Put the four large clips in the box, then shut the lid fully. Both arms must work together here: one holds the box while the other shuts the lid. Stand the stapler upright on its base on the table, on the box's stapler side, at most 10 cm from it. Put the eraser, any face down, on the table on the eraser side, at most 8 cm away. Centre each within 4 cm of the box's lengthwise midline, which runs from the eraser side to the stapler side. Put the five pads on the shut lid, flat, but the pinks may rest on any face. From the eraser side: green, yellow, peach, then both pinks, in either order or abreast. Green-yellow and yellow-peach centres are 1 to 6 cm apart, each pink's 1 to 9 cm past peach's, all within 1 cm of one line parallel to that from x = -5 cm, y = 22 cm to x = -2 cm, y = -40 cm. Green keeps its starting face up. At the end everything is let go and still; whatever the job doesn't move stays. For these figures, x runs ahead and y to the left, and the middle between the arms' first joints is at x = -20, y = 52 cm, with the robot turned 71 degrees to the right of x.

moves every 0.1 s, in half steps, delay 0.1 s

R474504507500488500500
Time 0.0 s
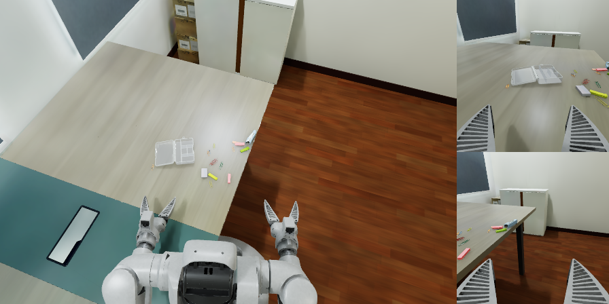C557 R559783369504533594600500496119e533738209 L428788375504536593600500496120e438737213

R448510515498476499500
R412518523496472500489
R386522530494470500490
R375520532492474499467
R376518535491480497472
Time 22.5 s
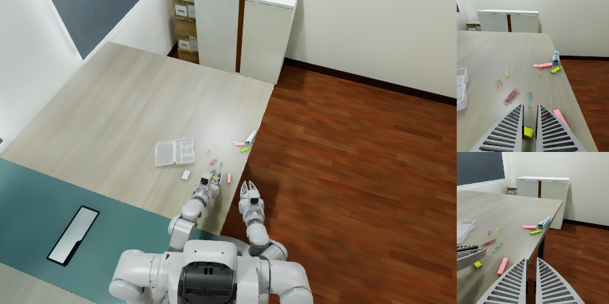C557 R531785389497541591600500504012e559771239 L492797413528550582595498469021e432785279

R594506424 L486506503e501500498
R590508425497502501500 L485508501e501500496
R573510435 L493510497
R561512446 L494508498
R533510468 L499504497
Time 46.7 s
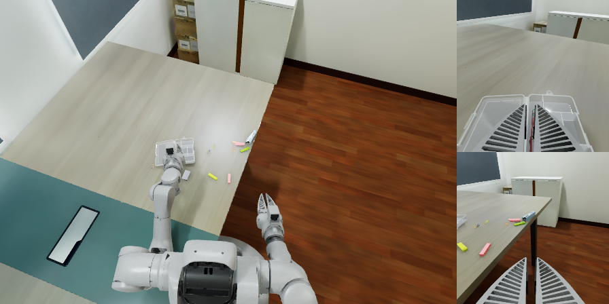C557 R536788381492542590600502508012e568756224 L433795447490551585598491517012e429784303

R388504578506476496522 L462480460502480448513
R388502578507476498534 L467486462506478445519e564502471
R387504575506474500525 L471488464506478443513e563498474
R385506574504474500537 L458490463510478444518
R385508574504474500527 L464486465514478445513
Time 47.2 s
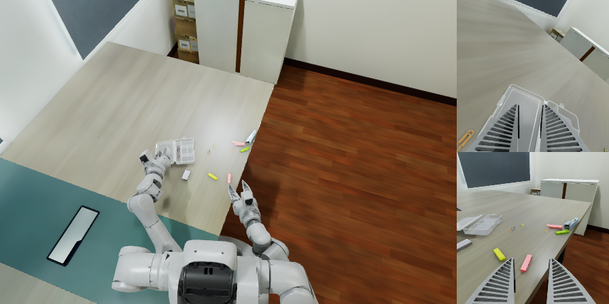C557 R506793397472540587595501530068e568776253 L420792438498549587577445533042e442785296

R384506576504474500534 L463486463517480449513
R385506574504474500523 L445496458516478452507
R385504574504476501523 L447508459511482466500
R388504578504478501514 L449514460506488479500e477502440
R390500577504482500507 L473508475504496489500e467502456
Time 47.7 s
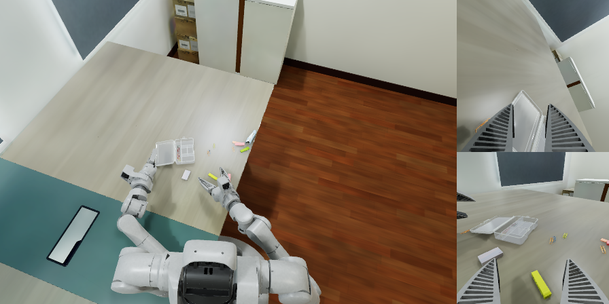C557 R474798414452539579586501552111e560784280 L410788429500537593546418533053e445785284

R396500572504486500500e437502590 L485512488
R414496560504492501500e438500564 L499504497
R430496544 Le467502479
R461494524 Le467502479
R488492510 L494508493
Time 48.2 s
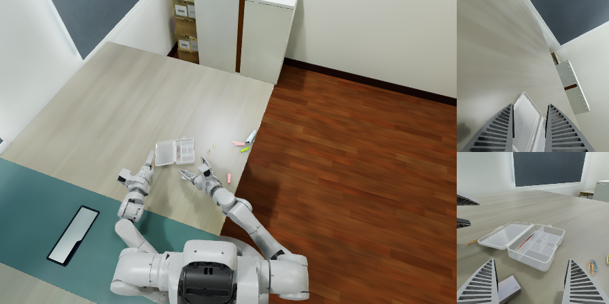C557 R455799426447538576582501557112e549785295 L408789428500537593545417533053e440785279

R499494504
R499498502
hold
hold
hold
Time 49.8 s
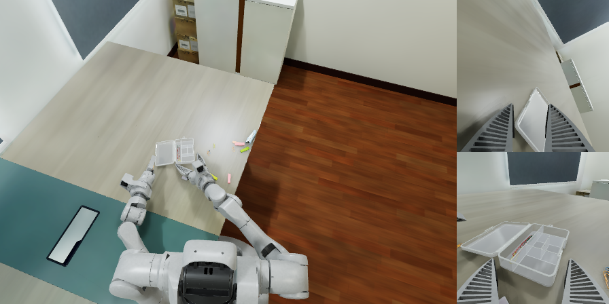C557 R450806435451538578584500553112e541783301 L410798428501537593545417532053e432784270

R489500511499500502495 L493504497
R494498504499500502495 L496502499
R497498501500500500492
R500498500500500500492
R500498500500500500492
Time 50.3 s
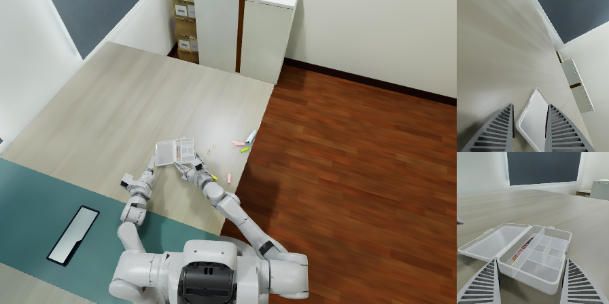C557 R448806437450537578585500553102e540783303 L408799428500537593545417533053e428783268

R500500500500500500492
R500500500500500500495
R500500500500500500495
R500500500500500500506
hold
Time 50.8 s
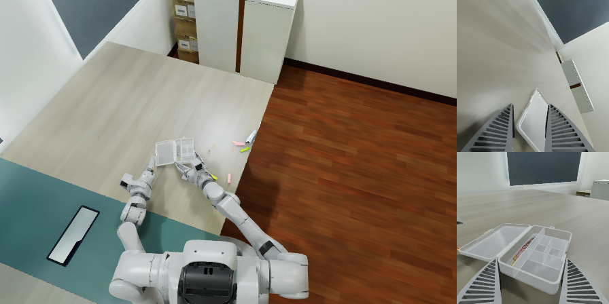C557 R448806437450537578585500553101e540783303 L408799428500537593545417533053e427783268

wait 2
R500488500 L506502502
R500474500 L509502503498498499500
R502468501 L512502507
R500472500 L517498511e480498497
R500482500 L524500511e474496495
R499488502 L523508507
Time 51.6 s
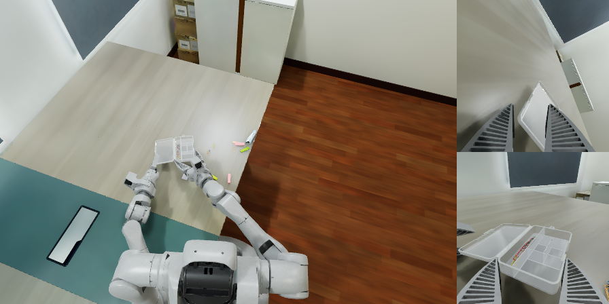C557 R448800437450537578584499554101e539782304 L414799430500537593544417534053e427783269

R499494502 L517506506
L511504506
L499496502e478496496
L490486498e470496495
L487466495499500504500
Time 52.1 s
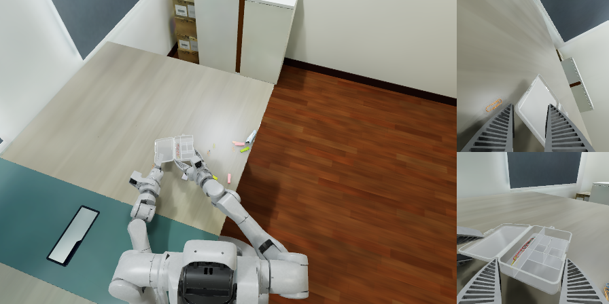C557 R448799437450537578584500554101e539782304 L417799431500538592544417534053e424783270

L493446495498502506500
L504432501498508510500
L509426505498512512500
R501504498 L513438511496518516495
R501506498 L516452514494526521495
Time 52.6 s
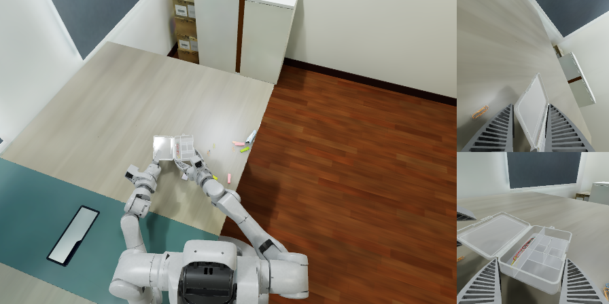C557 R448799437450537578585500553101e539782304 L419786430504543590553422534051e415782276

R500508500 L515470518493528523494
R500514500 L509480522495528524500
R499516497 L507486522496530522495e408460547
R500518496 L505490521498530523500e403450543
R500520496 L506494524499528525500
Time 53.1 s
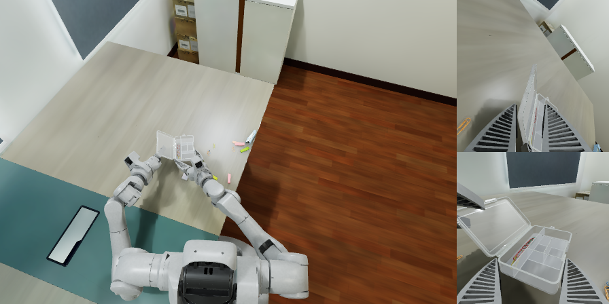C557 R448801437450537578585501553101e539782304 L423783434519549585573435521041e397775289

R501520498 L514494526499530525500
R501518498 L514490531500530523500e430438551
R501514498 L513488533502528522500e431430549
R499512497 L510488531504528523495
R499512497 L505490532505528526495
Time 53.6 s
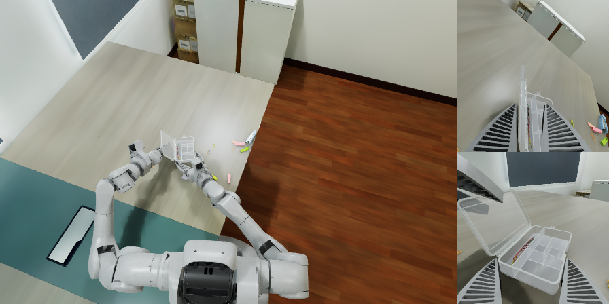C557 R449804437450537578585501553101e540782303 L428782441531554578587451499038e381761301

R499510497 L513486535506528524500
R501506498 L519484535505530521500e458418550
R501504498 L523482536507528522500e458410550
R501504498 L508480541510524525500
R501504498 L520484537508526524507
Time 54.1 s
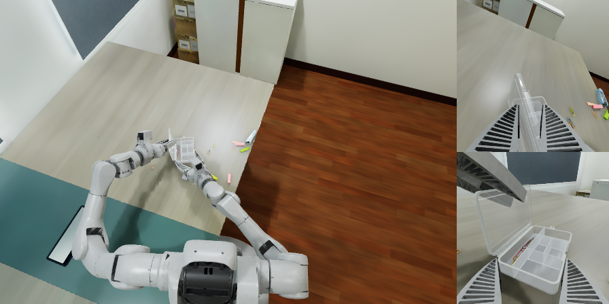C557 R448805437450537578585501553101e540782303 L436782449541558571591468473035e373744314

R501504498 L529486532506526524507
R499502497 L533492527507528522511e496434552
R499504497 L537498522506528519508e498434551
L534502523503526516506
R500500500500500500506 L541508522500528511500
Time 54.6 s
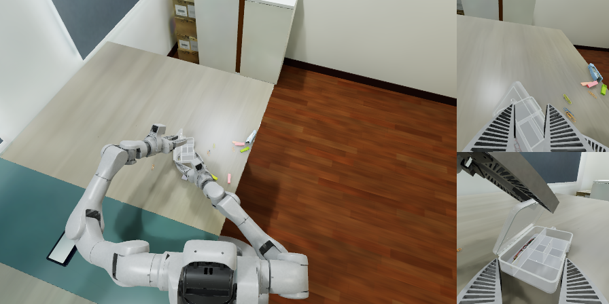C557 R448805437450537578584500554098e540783303 L447786452548565559584484449050e373732327

L554512520500520504500
R500500500500500500506 L563512521502512501500
R500502500 L552528511501510498500
R500502500500500500506 L531536509499508497500
L511528506
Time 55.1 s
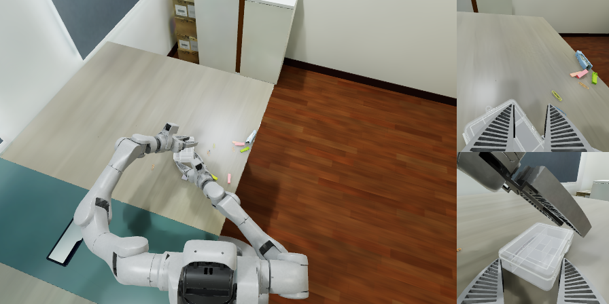C557 R448805437450537578585500553092e540783303 L459795454554567551577484439051e378731336

R500502500500500500506 L502512505
L500508504
R500502500500500500506 L499514502
L500508500
R501500498500500500506 L500506500
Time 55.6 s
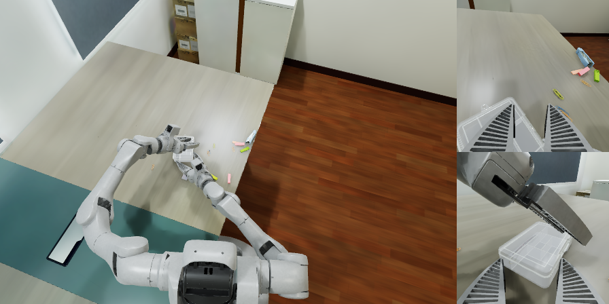C557 R449805437450537579585500553086e540783303 L460797456555566552577484438051e379732337

L499506497
L499506497
L499506497
L499506497
L499506497
L499506497
L499506497
L499506497
L499506497
L499506497
L499506497
R500500500500500500528 L499506497
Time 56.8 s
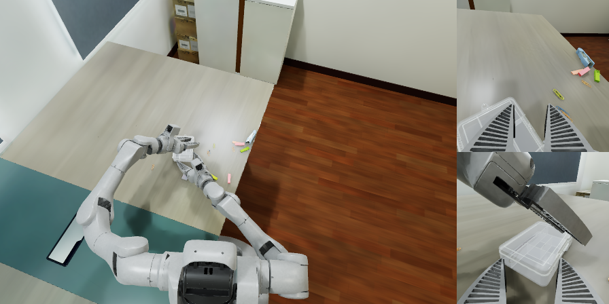C557 R449805437450537579585500553084e540783302 L460797456555566552577484438051e379732337

R500500500500500500528 L499506497
R500500500500500500515 L499506497
L499506497
L499506497
L499506497
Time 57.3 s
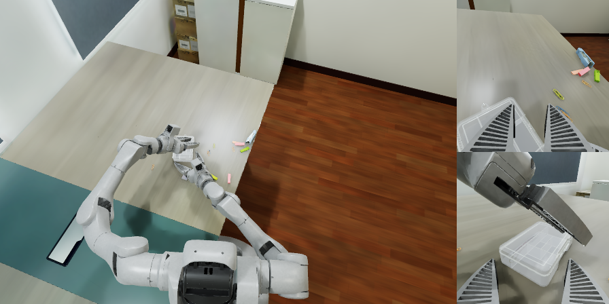C557 R449805437450537579585500553111e541783302 L460797456555566552577484438051e380732337

L499506497
R505498493 L499494497
R509496486 L499482497
R518494475 L536474501501498503500
R526490465 L576466507506496500500
R553476460500504500500 L622476505509494499500
R576466458498506499500 L640494503511490500500
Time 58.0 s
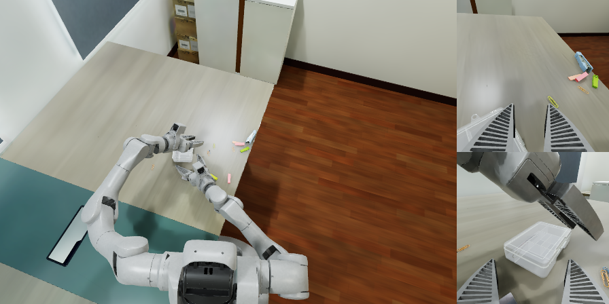C557 R454801430451537579585500553111e545784295 L470794457550566556580489442051e386737340

R599470445498510499500 L654502498513488499500
R614478434498516499500 L654502500513486499500
R620488425498518499500 L656504499513486499500
R619490423496520499500 L654502504513486500500
R620494423496522499500e520486384 L646502503511488500500
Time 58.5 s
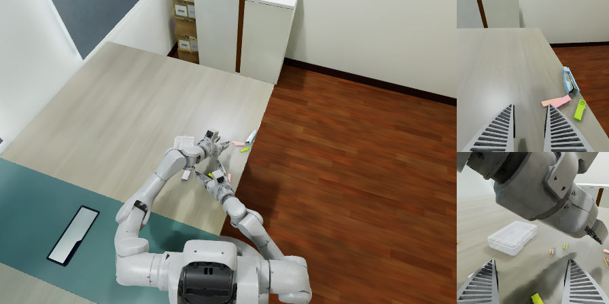C557 R483793415463537585592500540111e555784275 L505798458539560570588498453051e409753346

R619494423496522499500e515478380 L639496505511490500500
R619496423496524499500 L610492509507494498500
R620494423496526499500 L587488507503496497500
R622492426496524499500 L543486510
R622490426498524499500 L518488504
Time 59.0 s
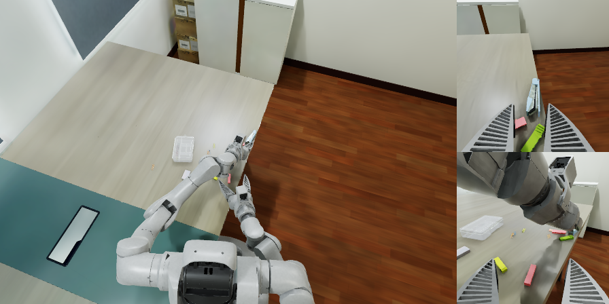C557 R514790397482539590598500520111e560775247 L530799459535557574590500457051e429756350

R618490424497522501500 L500490506
R619492423496520500500 L498492506
R610492422496516500500 L498492506
R607492425497514501500 L498492506
R590496435497508503500 L498494506
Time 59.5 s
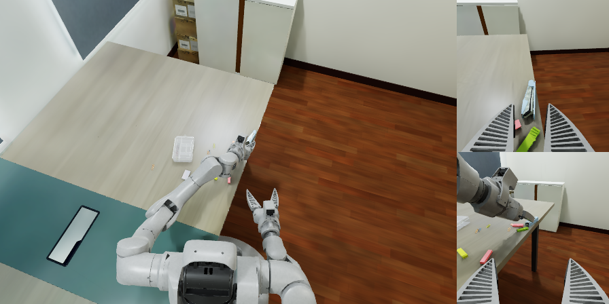C557 R545785380497539592600499503111e564756221 L530798459535557575591501458051e431756350

R574500444497504503500 L499494504
R542500469 L499496502
R516506487
R504500500
R504498501
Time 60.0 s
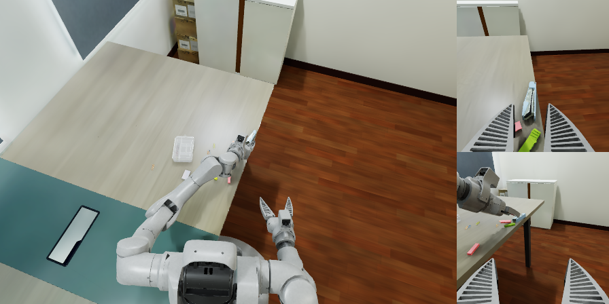C557 R553785373498540591600501502111e562742211 L530798459535557575591501458051e431755351

R504498501
R504498501
R504498501
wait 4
L510508519500500500496
L518514539
L525518552
L529518560
L525520548
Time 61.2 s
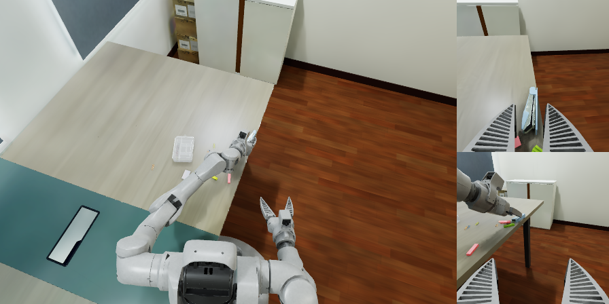C557 R554785373498540592600501502111e562742211 L534802469534557575591500458046e436750354

L517522534
L510520514
L505516504
L503512499500502500495
L503506499500502500495
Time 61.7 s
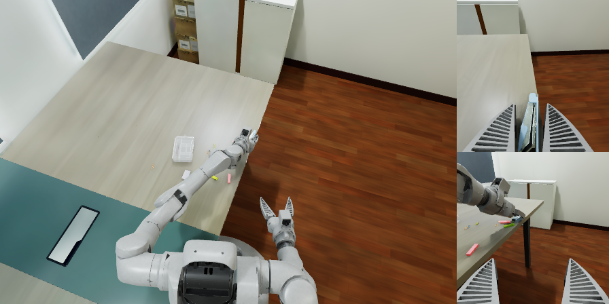C557 R554785373498540592600501502111e562742211 L536805473535556575591500458043e441746357

L500504500500500500493
L500504500500500500493
L499504497500500500493
L501504498500500500493
L498504499500500500493
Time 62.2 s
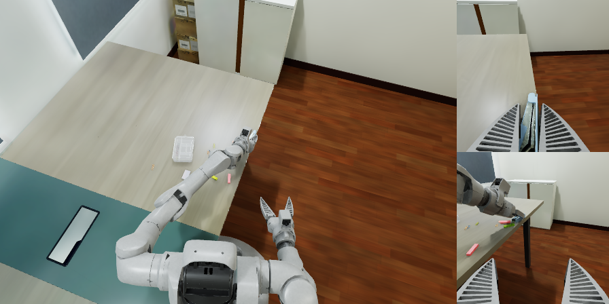C557 R554785373498540592600501502111e562742211 L536805473535556575591500458028e441746357

L498504499500500500493
L501504498500500500493
L501504498500500500493
L501502498500500500493
L501502498499500502493
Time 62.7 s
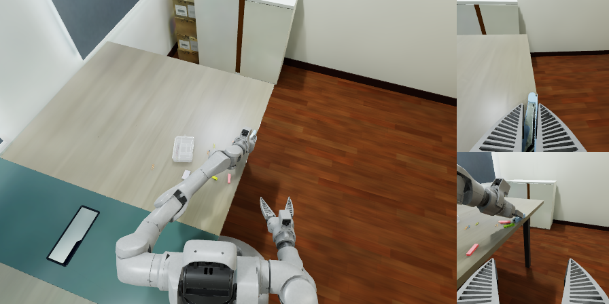C557 R554785373498540592600501502111e562742211 L536805474535556575591500458020e441746357

L501502498499500502495
L501502498500502500495
L498502499500502500507
hold
hold
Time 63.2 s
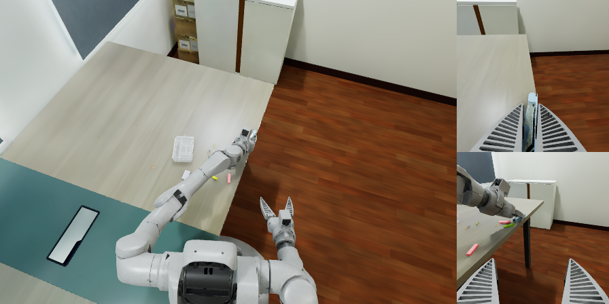C557 R554785373498540592600501502111e562742211 L536805473536556575590500457020e440746357

hold
L498488499
L498474499
L485442490501508498500
L471412481501516498500
L433432458501532498500
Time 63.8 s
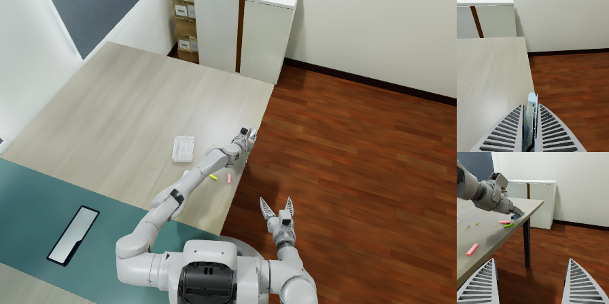C557 R554785373498540592600501502111e562742211 L533797470539557572588500452020e430745356

L408454438503544499500
L384484440502546501500
L389498442502548501500
L392504447504548501500
L394500452504548501500e410448466
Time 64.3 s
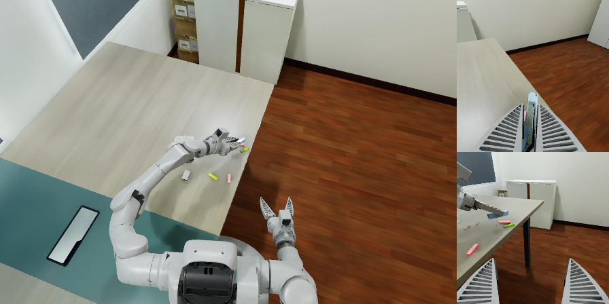C557 R554785373498540592600501502111e562742211 L512794451568557546557498418020e399738351

L395506450504550501500e435458469
L397514444504550500500
L399522445504542500500
L402524448504536500500
L427526460503522499500
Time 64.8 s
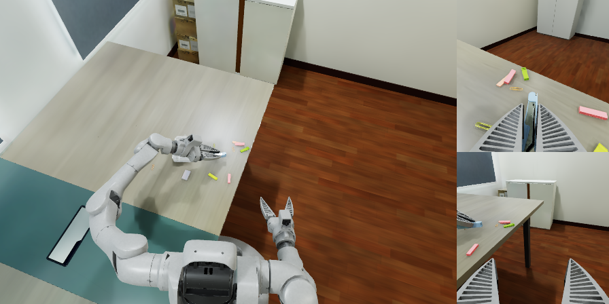C557 R554785373498540592600501502111e562742211 L487801434581556515519499402020e386731345

L451524476503508499500
L478522485
L493516495
L501506498502502501520
L503500497502502501520
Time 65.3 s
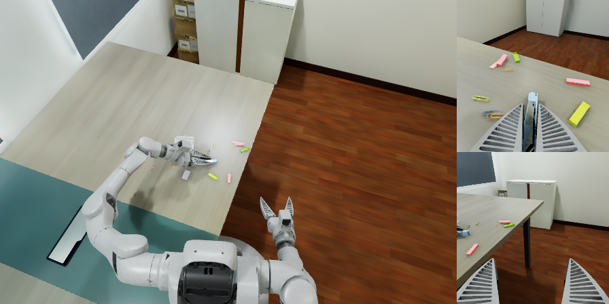C557 R554785373498540592600501502111e562742211 L481805432582556513516500401029e384731343

L503498497501502498511
L503498499
L504494500
L507492498
L504494500
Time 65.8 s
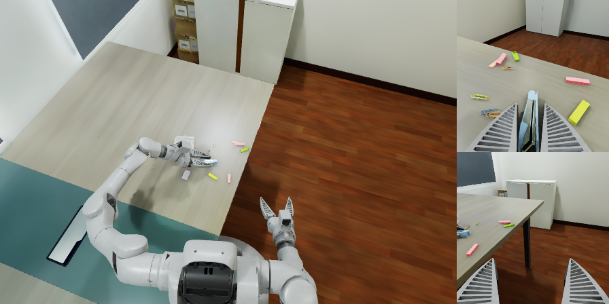C557 R554785373498540592600500502111e562742211 L481806431582556513516499401039e385731344

L502496501
hold
hold
hold
L500486500
L500474500
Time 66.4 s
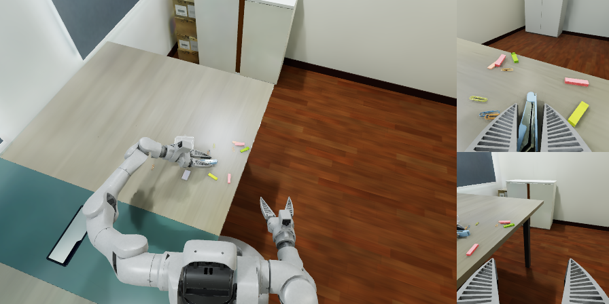C557 R554785373498540592600500502111e562742211 L481805431582556512515500401039e383731341

L499468497500482500500
L499468491500464500500
L493492472497452503514
L492506463496444505514
L493518457494442504521
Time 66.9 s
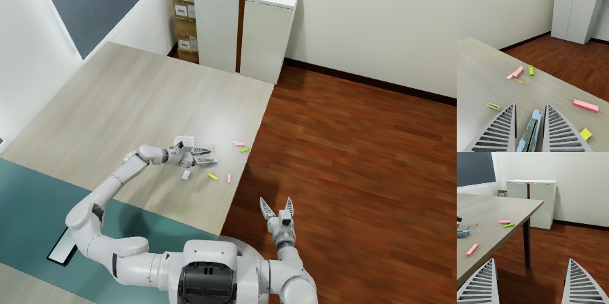C557 R554785373498540592600500502111e562742211 L482794432574554541548502412051e374729330

L493520455494442504516
L498518454495440502523e495548456
L502514456495438502516e513578471
L509518454494444500522e535600487
L508510462496458499516e534586494
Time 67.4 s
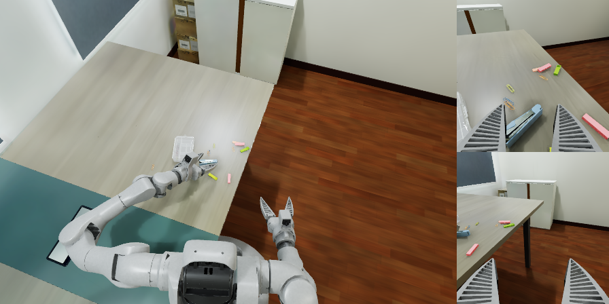C557 R554785373498540592600500502111e562742211 L480795427544555570584502446088e374740320

L511504464496456499508e559604503
L506506466496446499514
L521502472497468497514
L506514466495454496507e775716370
L508522456493442495506e809660357
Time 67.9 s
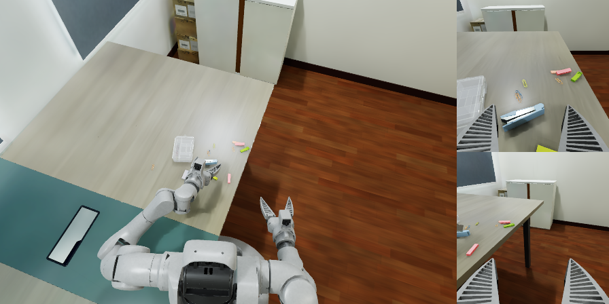C557 R554785373498540592600500502111e562742211 L480794424519553582597504475108e400769311

L506522449492432493506e811596360
L508528445490440492500e747542383
L506532449491450495500e685508405
L511522466494472493500e602496444
L516514485496492494500
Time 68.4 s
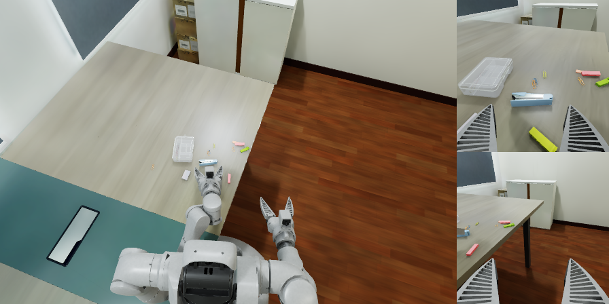C557 R554785373498540592600500502111e562742211 L481798416489556582599501513113e442785292

L500504496
hold
hold
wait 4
L497506520
L491512541
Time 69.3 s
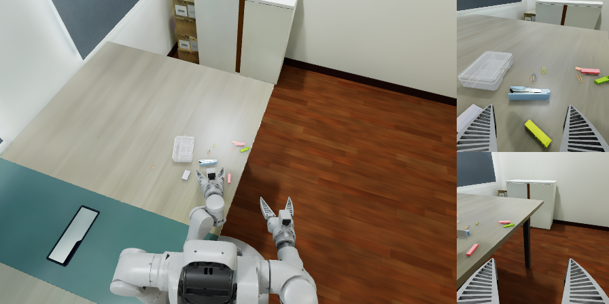C557 R554785373498540592600500502111e562742211 L481799417488556582599501514113e445784291

L487514559
L490516567e514494531
L495518554e516496519
L501524532
L497520518
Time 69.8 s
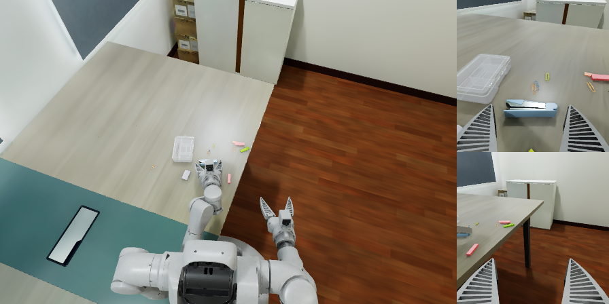C557 R554785373498540592600500502111e562742211 L479804429488556582599501514113e446784296

L495516509
L497510503500500500495
L495506502500500500495
L496504500500500500493
L496504500500500500493
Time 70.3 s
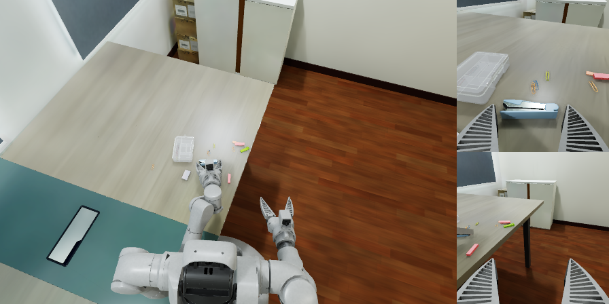C557 R554785373498540592600500502111e562742211 L478806430488556582599501514105e445784297

L497502501500500500493
L497502501500500500493
L497502501500500500493
L499500502500500500493
L500500500500500500493
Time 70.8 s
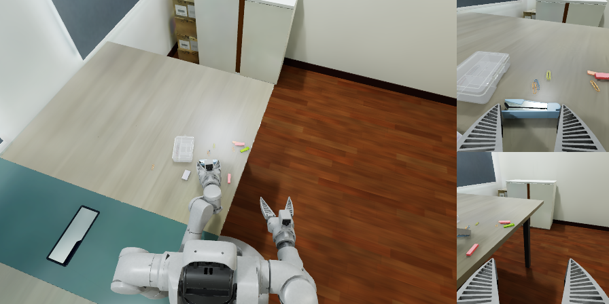C557 R554785373498540592600500502111e562742211 L478806430488556582599501514092e445784297

L500500500500500500495
L500500500500500500495
L500500500500500500507
hold
hold
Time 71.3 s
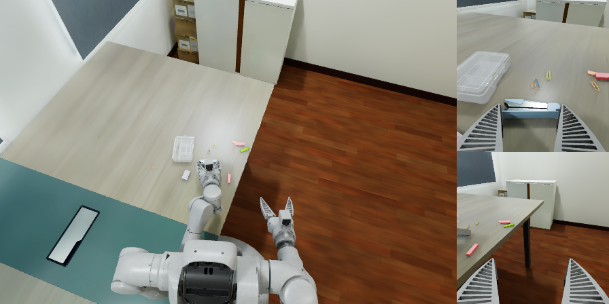C557 R554785373498540592600500502111e562742211 L478806430488556582599501514091e445784297

hold
L500486500
L500472500
L486440503501508498500
L471418504499516497500
L432418511500532500500
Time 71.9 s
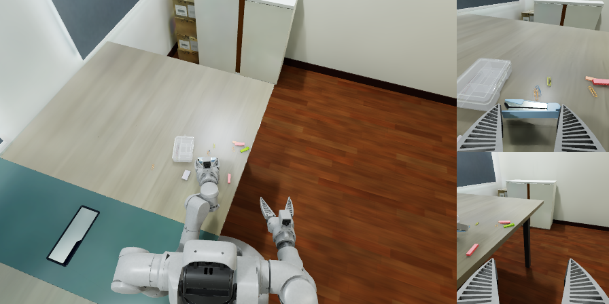C557 R554785373498540592600500502111e562742211 L474796430493557582600500509091e439783300

L405428516502544501500
L356438521504556506500e154414557
L326434520505570508500e110346517
L305440519505576508500e106270468
L303444512505582508500e156216438
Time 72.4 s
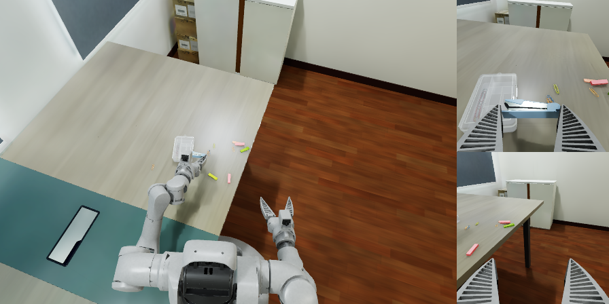C557 R554785373498540592600500502111e562742211 L457793435519556581598497479091e404773306

L320462508504578508500e240220435
L356464497504570508500e318254449
L353472501505572508500e373278474
L381482494505560510500e420328491
L379516493503558510500e455374517
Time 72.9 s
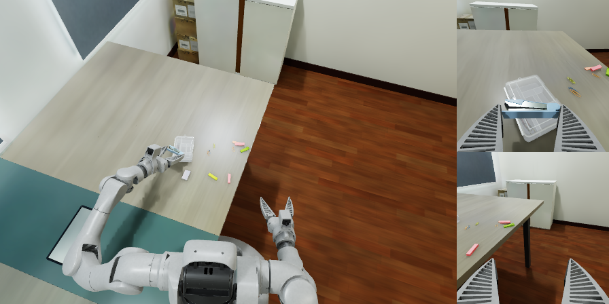C557 R554785373498540592600500502111e562742211 L434791438547554570584497446091e369744301

L375554496501552509500e483424545
L404572499499534508500e501474543
L434554510502514505500
L477528511
L498520506
